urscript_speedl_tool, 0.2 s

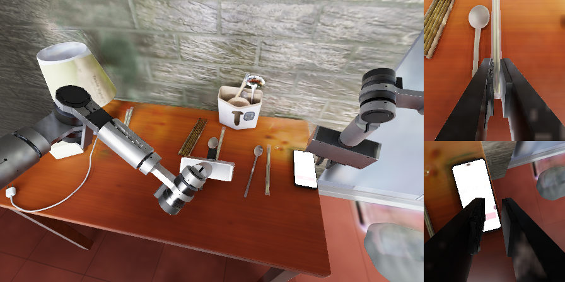R 339 521 372, 16 94 31, 89 0 -46, 19. L -5 575 409, 14 76 64, 98 0 -21, 7. Base. Head 6 48. Camera 621, -2 74 67, 100 2 0

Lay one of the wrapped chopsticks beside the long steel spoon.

speedl(in_tool([0.000, 0.000, 0.000, 0.00, 0.00, 0.00]), a=5) # right
rq_move(190) # right
speedl(in_tool([-0.036, 0.048, -0.028, -0.03, -0.02, 0.03]), a=5) # left
rq_move(255) # left
set_base([0.000, 0.000, 0.00])
set_head([0.00, 0.00])
